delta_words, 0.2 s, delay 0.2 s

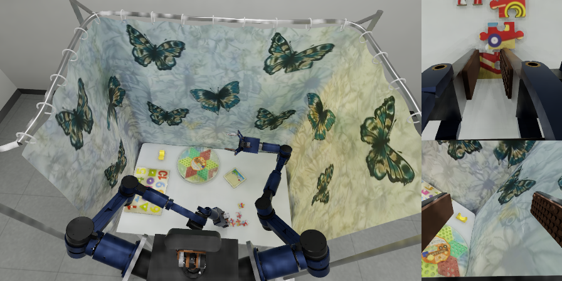R 102 1065 728, -99 1 17, 12 -66 74, 75. L 116 1371 384, 40 91 12, 26 1 -97, 21. Camera 1390, 1 82 57, 100 -2 0

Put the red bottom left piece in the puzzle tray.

R left 2 down 1 near 2 tipaway 0 open 1 L up 8 away 3 close 3
